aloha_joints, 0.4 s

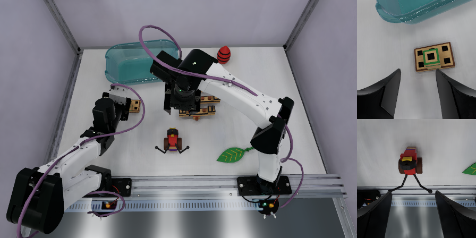R joints 57 111 122 -88 12 60, 209 14 237, 30 8 -95, -5 -99 -10, 63. L joints -16 57 18 17 -14 12, 317 267 120, 93 -2 -36, -12 -95 -27, 53. Camera -165 17 872, 48 0 -88, -1 -100 -1
[-0.275, 1.003, 0.320, 0.304, -0.236, 0.206, 0.61, 1.003, 1.937, 2.134, -1.538, 0.216, 1.053, 0.73]

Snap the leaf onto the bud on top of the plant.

[-0.298, 1.080, 0.105, 0.705, -0.230, -0.032, 0.60, 1.002, 1.901, 2.140, -1.554, 0.196, 1.029, 0.74]
